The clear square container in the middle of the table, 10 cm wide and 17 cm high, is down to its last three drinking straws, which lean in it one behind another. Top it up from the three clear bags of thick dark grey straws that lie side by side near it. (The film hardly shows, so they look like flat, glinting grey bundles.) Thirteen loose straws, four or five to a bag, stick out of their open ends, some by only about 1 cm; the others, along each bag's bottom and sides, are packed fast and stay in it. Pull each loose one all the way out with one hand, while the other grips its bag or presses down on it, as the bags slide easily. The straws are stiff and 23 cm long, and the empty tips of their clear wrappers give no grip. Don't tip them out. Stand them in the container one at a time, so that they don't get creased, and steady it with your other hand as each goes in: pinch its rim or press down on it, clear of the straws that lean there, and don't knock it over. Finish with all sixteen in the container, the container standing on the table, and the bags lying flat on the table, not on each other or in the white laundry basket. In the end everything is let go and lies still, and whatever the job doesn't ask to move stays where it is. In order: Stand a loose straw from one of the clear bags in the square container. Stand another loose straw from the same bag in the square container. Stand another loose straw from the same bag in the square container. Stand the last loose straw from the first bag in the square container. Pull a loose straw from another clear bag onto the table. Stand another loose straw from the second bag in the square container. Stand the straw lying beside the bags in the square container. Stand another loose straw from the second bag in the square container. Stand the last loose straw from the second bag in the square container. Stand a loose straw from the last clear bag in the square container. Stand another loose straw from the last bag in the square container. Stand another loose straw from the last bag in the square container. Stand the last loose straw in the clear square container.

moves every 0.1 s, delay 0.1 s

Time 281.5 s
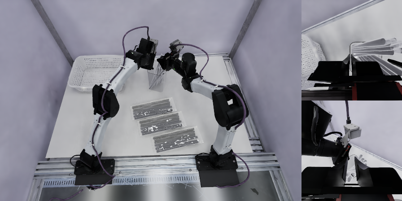C558 R500672424432498574573510567022 L488693432524572566595498468008

R512468487 L501500502501500499531
R518448478 L505496505503500498500
R526434462503499502500 L505496506503500497500
R534429453504500502500 L505496506503500497500
R539449442503499501500 L504485506505500496500
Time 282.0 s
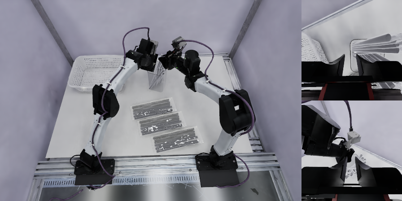C558 R506657416433497574574509567026 L488694431523573564594499467040

R538476436 L504476505507500496500
R534497435496498499500 L501454499511500494500
R532502438496498499500 L498431494516500493500
R524501452497498500500 L484426471516500493500
R518499464 L473418453517500492500
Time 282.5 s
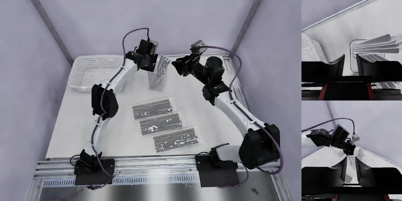C558 R520648392433495574574508567026 L487692430523571567595499468040

R509502481497498500500 L466425438515500492500
R504508491496498500500 L468432438515500492500
R502510496496499500500 L477451452512500494500
R502507497497499500500 L485469464508500496500
R502504498 L496480482505501497500
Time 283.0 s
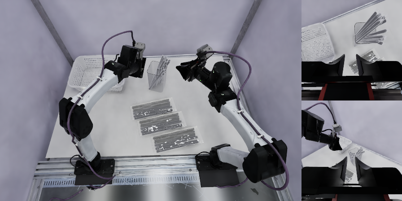C558 R522648388433496574573509567026 L473674406526562574595498468040

R502502498 L500487491504501498500
R502501498 L502487496504501498500
R501500498 L502486496504501498500
R500500498 L502484497504501497500
R500498498 L503483497504501497500
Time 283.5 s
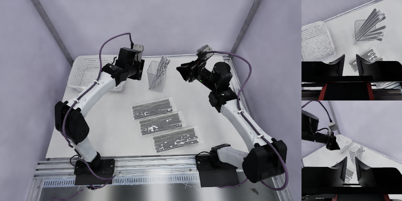C558 R522649387432498573573510568026 L472675405526562574595499468040

L502484497504501497500
L502486497503500498500
L502491498
L501498499
L500502501
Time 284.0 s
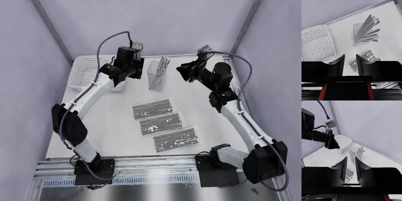C558 R522649387432497573573510568026 L473670404528559576594498467040

L499502501
L499502501
L499502501
L500502501
L500502501
L500502501
L500502501
L500502501
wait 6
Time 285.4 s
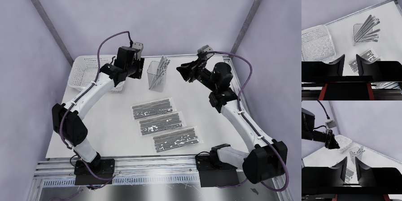C558 R522649387432497573573510568026 L473671404527559576595498468040

hold
hold
hold
hold
hold
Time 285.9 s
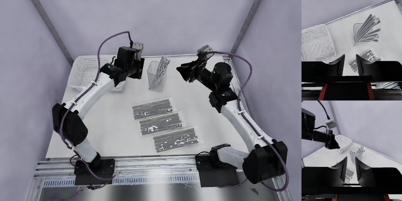C558 R522649387432497573573510568026 L473671404527559576595498468040

done
